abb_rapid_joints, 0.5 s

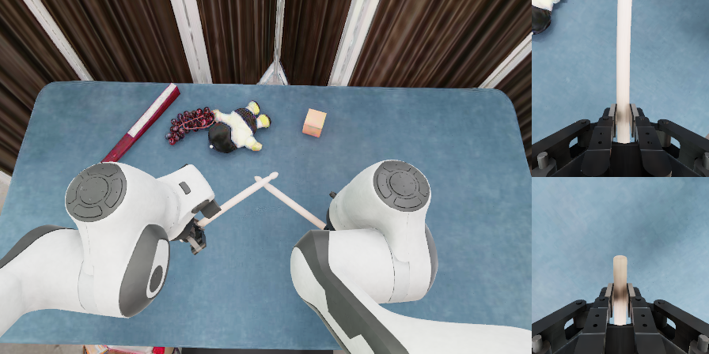R joints 6 -9 9 -154 9 149 86, 412 -135 164, 7 7 -100, -83 55 -1, 14. L joints -12 -20 -3 -160 -14 149 2, 392 141 197, 13 -14 -98, -77 -64 -1, 14. Camera 233 1 880, 37 1 -93, 6 -100 2
T_ROB_R: MoveAbsJ [6.2,-9.4,8.7,-154.0,8.7,149.1,86.4], vmax, fine, tool0;
T_ROB_R: g_MoveTo 14.1;
T_ROB_L: MoveAbsJ [-11.5,-20.0,-2.8,-159.9,-13.7,148.8,2.4], vmax, fine, tool0;
T_ROB_L: g_MoveTo 14.3;

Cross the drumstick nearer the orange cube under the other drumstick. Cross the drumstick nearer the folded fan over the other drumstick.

T_ROB_R: MoveAbsJ [7.3,1.1,11.2,-144.1,5.1,149.3,97.9], vmax, fine, tool0;
T_ROB_R: g_MoveTo 0.0;
T_ROB_L: MoveAbsJ [-12.3,-5.3,-10.1,-148.3,-11.3,153.1,-12.7], vmax, fine, tool0;
T_ROB_L: g_MoveTo 0.4;
